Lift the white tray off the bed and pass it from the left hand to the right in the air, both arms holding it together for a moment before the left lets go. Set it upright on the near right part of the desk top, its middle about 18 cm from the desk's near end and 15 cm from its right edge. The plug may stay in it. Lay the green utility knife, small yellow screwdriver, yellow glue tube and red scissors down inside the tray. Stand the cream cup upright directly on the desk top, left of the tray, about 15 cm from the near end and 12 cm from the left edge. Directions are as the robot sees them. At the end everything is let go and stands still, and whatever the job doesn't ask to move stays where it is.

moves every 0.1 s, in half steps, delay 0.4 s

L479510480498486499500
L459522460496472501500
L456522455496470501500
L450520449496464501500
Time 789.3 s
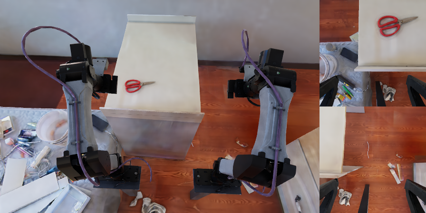C558 R578649361504588548600498495090 L439647367502586551600501495090

L445522445496462499500
L451524452494466498500
L450524449494464498500
L449524446494462498500
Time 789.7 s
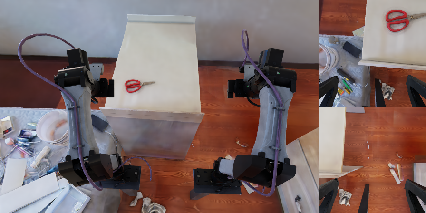C558 R578649361504588548600498495090 L434651362496587550600501506090

L455524451494466498500
L455526447494464498500
L454528444494462498500
L460526450494466498500
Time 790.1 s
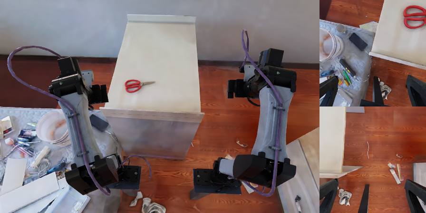C558 R578649361504588548600498495090 L425655354488588545597500526090

L459528448494464498500
L456530443496460499500
L462526449496466499500
L463526447496464499493
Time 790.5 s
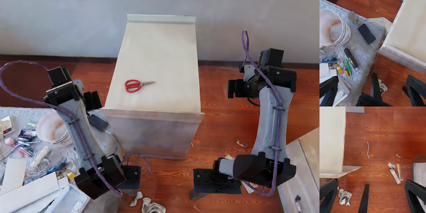C558 R578649361504588548600498495090 L418659346481590539590500544090

L461530447497462497493
L466528450497466497500
L468532447496464499500
L466532444498462499500
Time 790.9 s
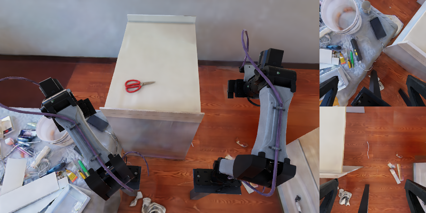C558 R578649361504588548600498495090 L412664339476591534581500559087

L472528452498466499500
L471530448498464499491
L470534445498462499491
L474530451498466499495
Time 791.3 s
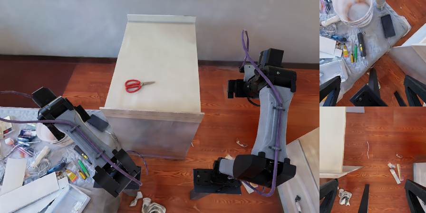C558 R578649361504588548600498495090 L406669330472592527568499574083

L476532447498464499493
L473536444498462499494
L479530451498466499500
L480534449498464499493
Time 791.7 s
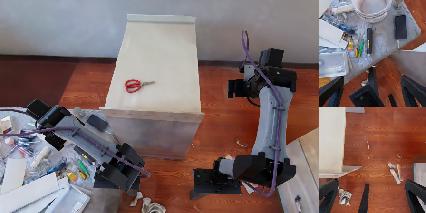C558 R578649361504588548600498495090 L401675322469593519552499586075

L477536444500462500493
L481532449500466500500
L483536445498464499494
L481540445498462499494
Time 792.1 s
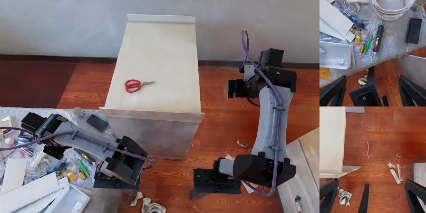C558 R578649361504588548600498495090 L398680315467593514537500593066

L486536453498466499500
L486540447498462499495
L483544444498460499495
L488538449498466499500
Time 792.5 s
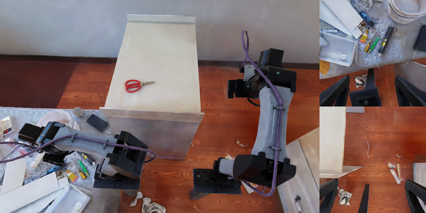C558 R578649361504588548600498495090 L395687306466594507518499598057

L489542446498464499495
L488544443499460502500
L492540449498464499500
L493544447498462499500
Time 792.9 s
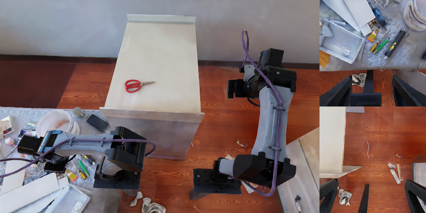C558 R578649361504588548600498495090 L393694298467594500499499600052

L490546442497460501500
L495540447498464499500
L498546444498462499495
L497548442497460501495
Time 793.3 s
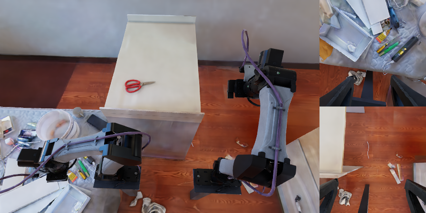C558 R578649361504588548600498495090 L392700291468594495482499598048

L500544449497464501500
L502548446497462501500
L499548441497460503500
L502544446497464501500
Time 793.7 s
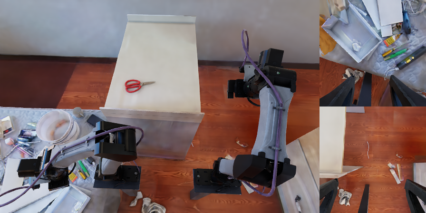C558 R578649361504588548600498495090 L392708283470595489463499593043

L504548446497462501500
L503550442497460503500
L505546447496464501500
L508548446496462501500
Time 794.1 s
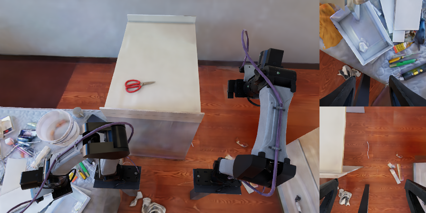C558 R578649361504588548600498495090 L393716275474595484446500584043

L505542447495464502500
L508544446495462502500
L508530463496472501500
L507524468496478501500
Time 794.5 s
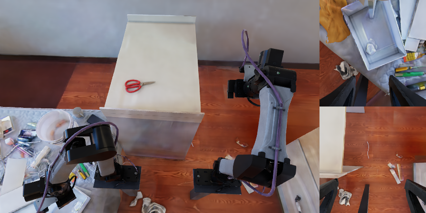C558 R578649361504588548600498495090 L393724268477595480433500574043

L506522470496480501500
L512526470496478499500
L515524475499480497500
L513520479499482497500
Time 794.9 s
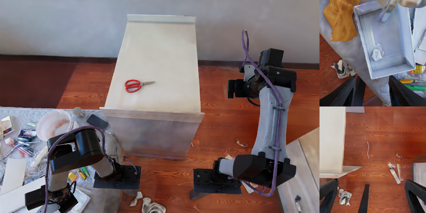C558 R578649361504588548600498495090 L393729262479595476423499564043

L515518480499484497500
L515518482498486495500
L515518482498486495500
L514518484498488495500
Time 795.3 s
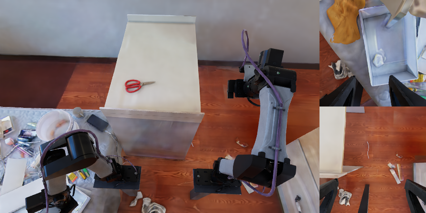C558 R578649361504588548600498495090 L393733259480594474418498557043

L513512487499490496500
L512506489499492496500
L511504493499494496500
L510504495499494496500
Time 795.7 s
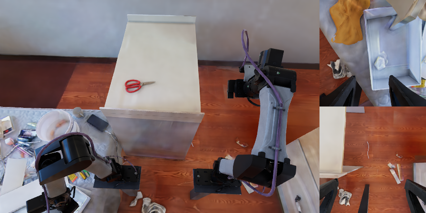C558 R578649361504588548600498495090 L394735257481594473415499553043

L510504495499494496500
L510504495499494496500
L510504495499496496500
L508502496
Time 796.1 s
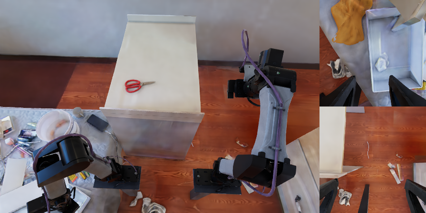C558 R578649361504588548600498495090 L394735256481594473415498552043

L505500498
hold
hold
hold
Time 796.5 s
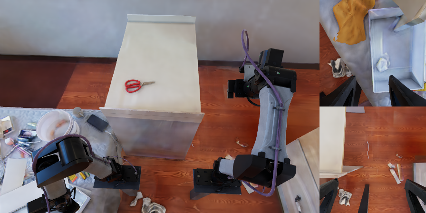C558 R578649361504588548600498495090 L395736256483594472414500550043

L495528496500498500500
L492558491500496500500
L492556491
L481556483496496505500
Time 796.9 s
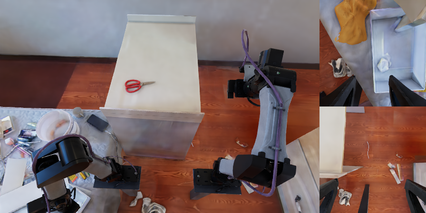C558 R578649361504588548600498495090 L395736255484594471414500550043

L469554474492494512500
L472544478492496510500
L477548480494496511500
L474542478494496513500
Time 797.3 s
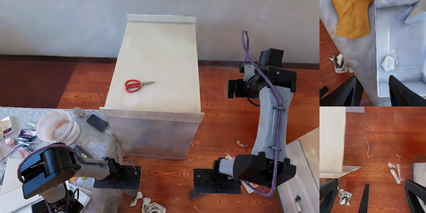C558 R578649361504588548600498495090 L397745256489596474413503549043

L475550481494496511500
L481532487495498509500
L484522490495500509500
L484520490495500509500
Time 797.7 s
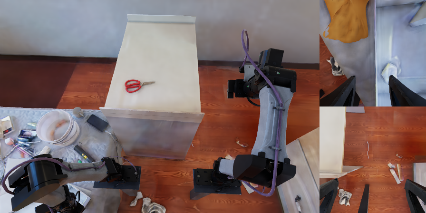C558 R578649361504588548600498495090 L395755254489596473412503547043

L489526494496500505500
L494524498
L496518499
L494516498
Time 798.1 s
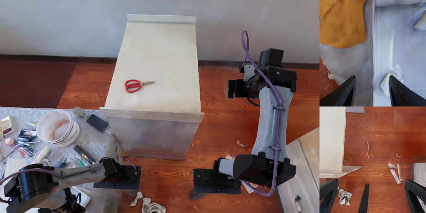C558 R578649361504588548600498495090 L393761252487595472411502546043

L496518499
L497518501
L497514501
L497508501499500504460
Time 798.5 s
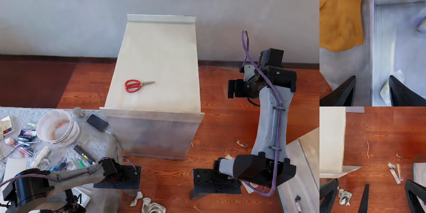C558 R578649361504588548600498495090 L393764252487595471411502546043

L497504501499500504460
L499502502499500502478
hold
hold
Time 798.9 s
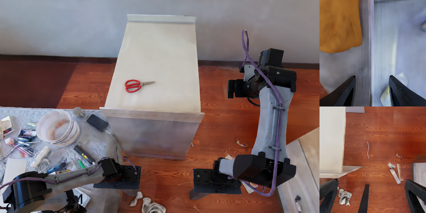C558 R578649361504588548600498495090 L393767252487595471411501546022

hold
hold
hold
hold
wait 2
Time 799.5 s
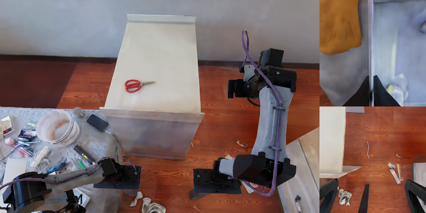C558 R578649361504588548600498495090 L392767252486595471411501545003

hold
hold
hold
L504472506498502499498
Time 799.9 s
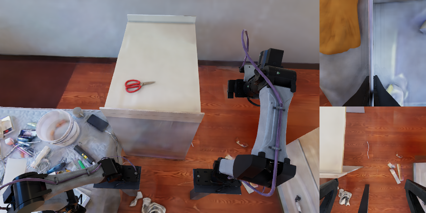C558 R578649361504588548600498495090 L392767252485595471411500545003

L502442511
L501434509
L490436528497512503498
L486448552499520504498
L499458582502526501498
L498466561502520501498
L490460554501518504498
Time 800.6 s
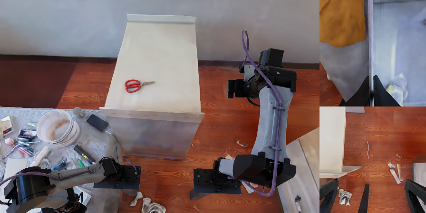C558 R578649361504588548600498495090 L393760253486594470411501546003

L484454554500522506498
L486446567500526506498
L479436567501532504498
L480428559502532501498
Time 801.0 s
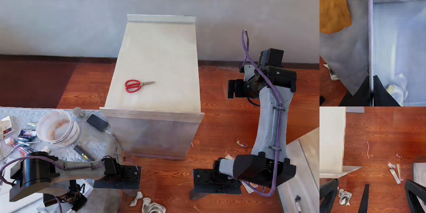C558 R578649361504588548600498495090 L395756265484595473419502558003

L485440537502522501498
L489438532501524496498
L489434532502530494498
L488444528502526494498
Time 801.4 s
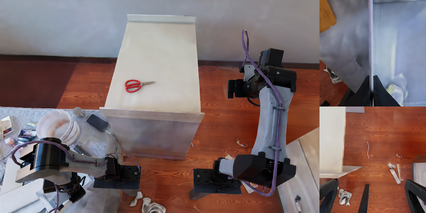C558 R578649361504588548600498495090 L391747275476594475429500571003

L480434533503530499498
L483430538504534495498
L487438538505532498498
L484428541504534499498
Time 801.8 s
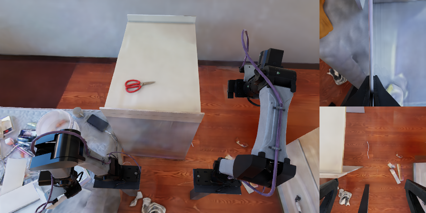C558 R578649361504588548600498495090 L389738278473593477437501578003

L488426547505536498498
L489428545505534498498
L488420549506536500498
L491418550505536498498
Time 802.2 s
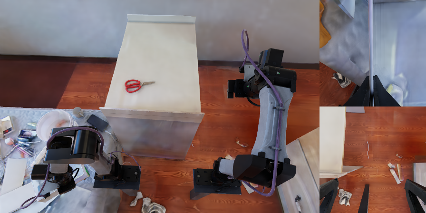C558 R578649361504588548600498495090 L386729282471593480447502585003

L495418553505536498498
L498414556506538500498
L503412558506538500498
L507408561507540498498
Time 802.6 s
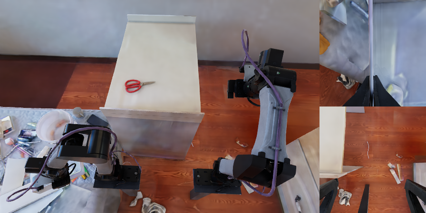C558 R578649361504588548600498495090 L384720288470594484461503592003

L505428546507530498498
L507428547506530500498
L510426550504532499498
L508408558506536500498
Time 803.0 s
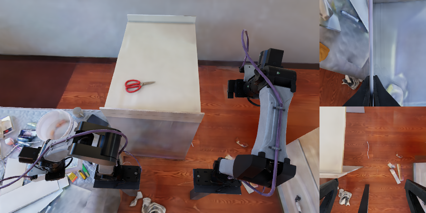C558 R578649361504588548600498495090 L383708295468594489477503597003

L502418549507530504498
L507418549508530503498
L514420551506534500498
L513408560506538500498
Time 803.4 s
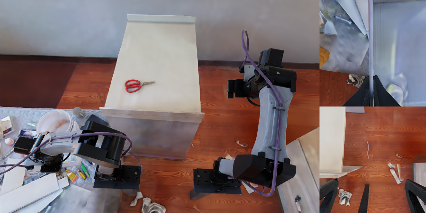C558 R578649361504588548600498495090 L382699301469595494491504600003

L508422549508532503498
L519430551506532500498
L527434556505536498498
L527426564505540498498
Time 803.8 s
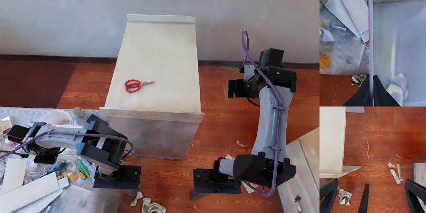C558 R578649361504588548600498495090 L382688308467594498505503600003

L530426572507542498498
L538432574507544498498
L543446567508540496498
L550452570508542496498
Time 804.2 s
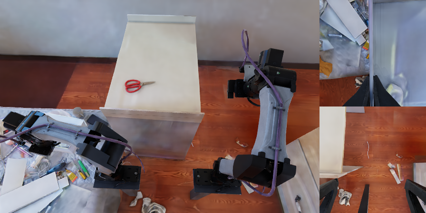C558 R578649361504588548600498495090 L382679315467594503520504598003

L556458572508542496498
L555462567507538498498
L558468571510540497498
L561472569509538499498
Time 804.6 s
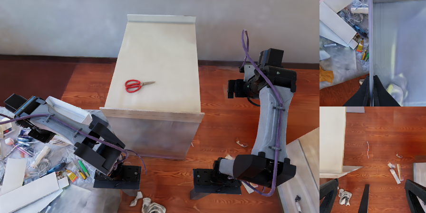C558 R578649361504588548600498495090 L386672326469594510539503592003

L562474572509538499498
L566476573509538499498
L567476571510536497498
L569476570510534497498
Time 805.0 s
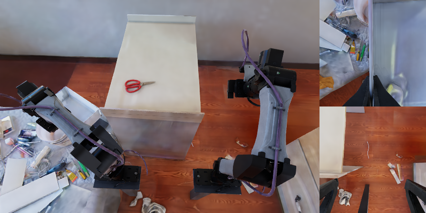C558 R578649361504588548600498495090 L393670336472595515556503583003

L572476567511534498498
L575474564511532498498
L576474562511530498498
L555474548511522498498
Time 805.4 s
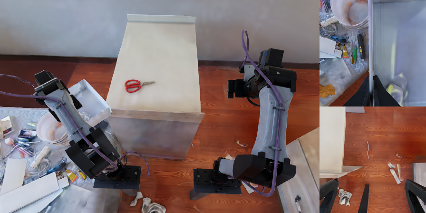C558 R578649361504588548600498495090 L403670348477595520572503569003

R478502509500500500493 L555476544511520498498
R456504519499502502493 L560474546511520498498
R438506525 L574472557511526498498
R459506522499506502500 L560472548511520498498
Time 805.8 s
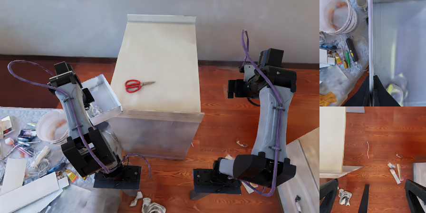C558 R578649361504588548600498495090 L415670358482595524584502554003

R460504524501510503492 L558474541512518496498
R455504527501512503492 L564474541512518496498
R438504534501510503495 L579472548514524496498
R454500529504510501500 L564472541514520496498
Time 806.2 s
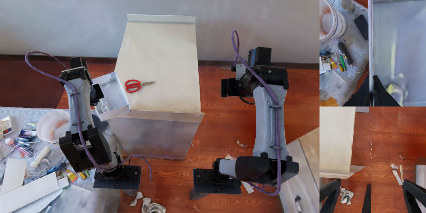C558 R569650364500588547600500500083 L425670365486596526590502543003

R455496531506512502491 L564472537512516496498
R448488535508512501491 L567472538512516496498
R431490542508512503495 L583472543512520496498
R447488537508512503500 L567474531510516495498
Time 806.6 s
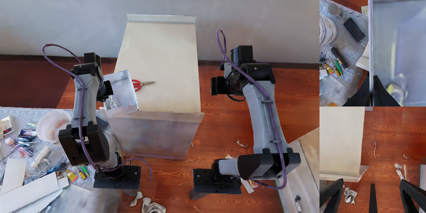C558 R559652367499589545600501500075 L435671370490596527595501532003

R452490536508514503491 L564472528511514493498
R445488536508514503491 L568470530511514493498
R431488542508512503495 L584470533511516493498
R446490534506510502500 L571474526510514495498
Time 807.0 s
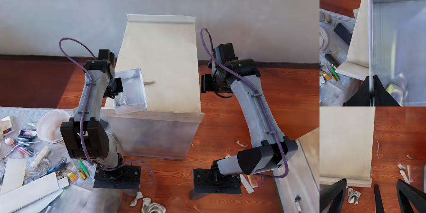C558 R548654372499589545600502499067 L446671375493596528598501521003

R448492535506510502491 L567474525510512495498
R443490536508510503491 L569472526510512495498
R434490539508510503495 L578470531510514495498
R445492530506508502500 L569472526509514492498
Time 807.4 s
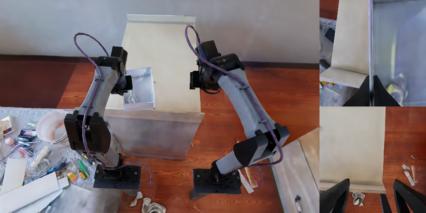C558 R537654376499589545600503497059 L457671379496596529599500513003

R457492528504510501491 L559474520509512492498
R466490524504510499491 L549472517508510494498
R468490521504508499495 L547470516509508492498
R474496514503506499500 L545472516509508492498
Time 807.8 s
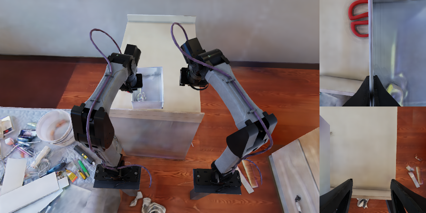C558 R527655381498589546600504495051 L468671383498595530600500505003

R482498511501506498500 L539474511506508494498
R486496510501506498500 L531472508506506494498
R487496508501506498500 L529472508506506494498
R489496507 L526472505506506494498
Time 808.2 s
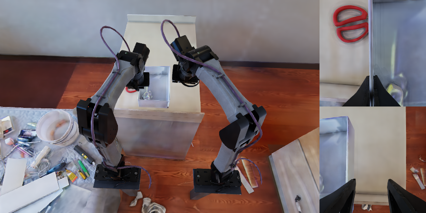C558 R520655384498588547600506493042 L474671386500595530600500501003

R489496507 L526472505506506494498
R489496507 L526474505506506494498
R494496506 L520474503506504494498
R499496502 L516474501506502494498
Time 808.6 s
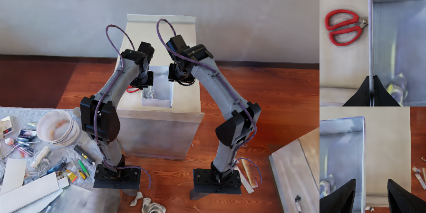C558 R517655386498588547599507492042 L477671387501595530600500498003

R504496501 L513472500506502494498
R504496501 L510472501506502494498
R504496501 L510472501506502494498
R504496501 L510472501506502494498
